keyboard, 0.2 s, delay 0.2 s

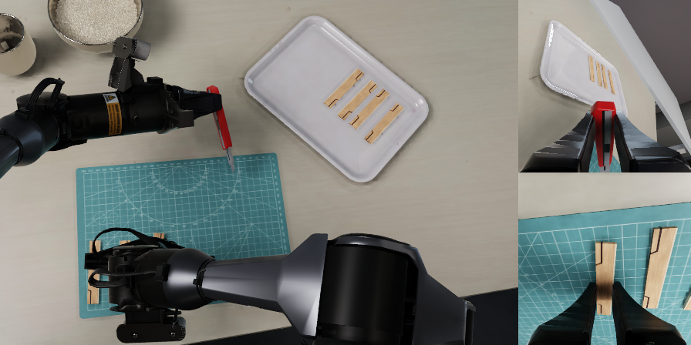R -58 831 160, 3 97 23, -100 2 2, 13. L 7 740 367, 91 29 29, 40 -76 -51, 16. Camera 850, 10 94 33, 99 -10 0

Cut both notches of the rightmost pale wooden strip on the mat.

R> d44 w3 q4 x13 L> d3 f1 s3 x16
